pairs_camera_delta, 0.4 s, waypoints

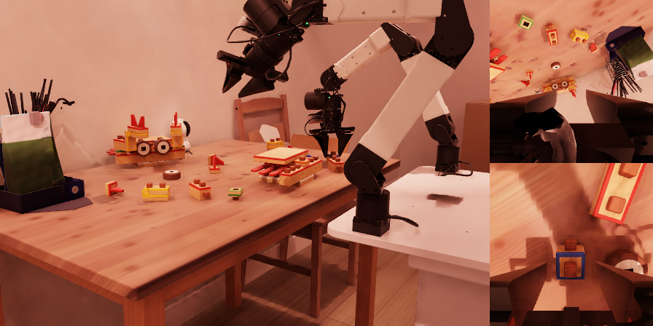R 291 -32 1562, 3 99 13, -91 8 -41, 54. L -23 -154 1009, -55 52 65, -82 -18 -55, 40. Camera 334, 0 -98 -21

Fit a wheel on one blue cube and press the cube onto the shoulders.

R: position x=+0 y=+2 z=+1 rotation rx=-0.1 ry=+0.2 rz=-0.3 grip=-35 | L: position x=+1 y=+1 z=+0 rotation rx=+0.0 ry=+0.0 rz=-0.1 grip=+1
